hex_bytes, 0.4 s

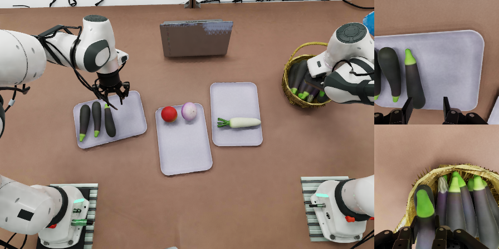R 548 872 465, 31 95 6, -77 22 60, 28. L -299 915 410, -7 93 -36, 98 13 16, 49. Camera 1025, 0 95 32, 100 0 0

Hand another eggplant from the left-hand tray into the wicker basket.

7FE82295B7FE7F9807FF97E16B28CF8187FD7D16FC
